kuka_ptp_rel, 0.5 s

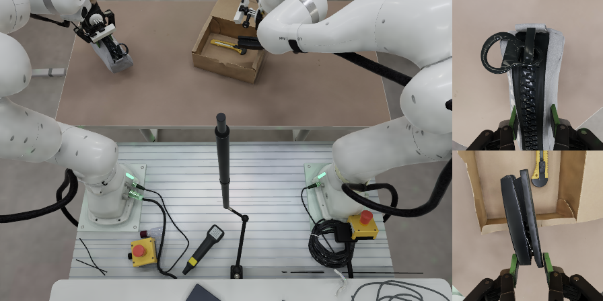R joints 18 -17 18 -140 -7 132 -29, 406 -155 147, 20 -7 -98, 92 -32 21, 34. L joints -17 -15 19 -140 6 127 142, 453 431 112, 0 1 -100, -63 77 0, 47. Camera -297 -8 945, 37 1 -93, 0 -100 -1

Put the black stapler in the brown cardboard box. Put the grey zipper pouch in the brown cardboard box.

R: PTP_REL {A1 -2.15, A2 9.20, A3 4.10, A4 6.62, A5 -11.91, A6 4.51, A7 8.71}
R: GRIP(0.3)
L: GRIP(6.4)
